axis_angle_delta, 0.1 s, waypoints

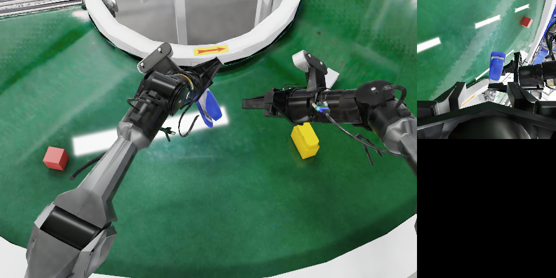R 459 -132 146, 39 74 -56, -18 65 74, 61. L 556 -17 99, 57 -29 -77, -30 80 -53, 30. Camera 35 6 829, 47 -4 -88, -9 -100 0

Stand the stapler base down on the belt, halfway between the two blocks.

right position: -0.3 0.4 0.8; rotation: 0.50 -0.13 0.86 1.2; gripper: 6.1
left position: 0.4 -1.9 1.6; rotation: -0.84 -0.32 0.44 6.5; gripper: 2.6
